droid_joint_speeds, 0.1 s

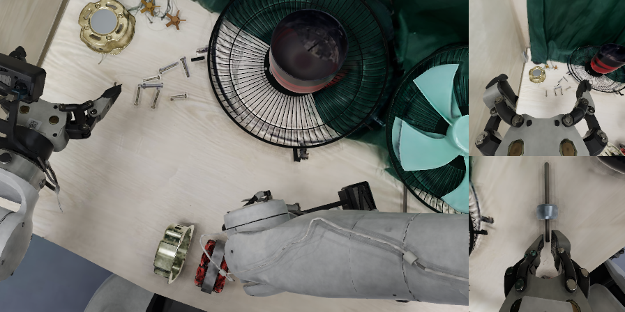R joints 8 -85 -47 -103 152 13 -66, 294 -103 29, 21 -31 -93, -82 -57 0, 13. L joints 118 -80 -94 -132 79 2 -23, 388 280 205, 95 -1 -31, -1 -100 0, 120. Camera 236 4 926, 15 5 -99, 32 -95 0

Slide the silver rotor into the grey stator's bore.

[-0.01, -0.01, 0.01, 0.02, 0.03, 0.00, -0.01, 1.00, 0.00, 0.00, 0.00, 0.00, 0.00, 0.00, 0.00, 0.00]
